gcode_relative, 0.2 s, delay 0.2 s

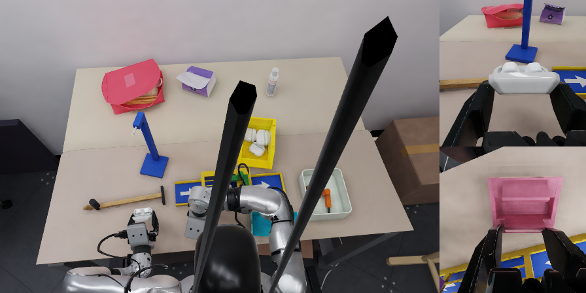R 231 56 52, -1 0 -100, 28 96 0, 40. L 243 228 95, 98 8 -18, 8 -100 -1, 53. Camera -49 21 1004, 49 -3 -87, -5 -100 1

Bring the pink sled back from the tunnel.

T1 G91 G1 X0.1 Y1.2 Z-5.5 A0.2 B-0.2 C0.7 S28.2
T2 G91 G1 X0.0 Y0.0 Z0.0 A0.0 B0.0 C0.0 S41.7
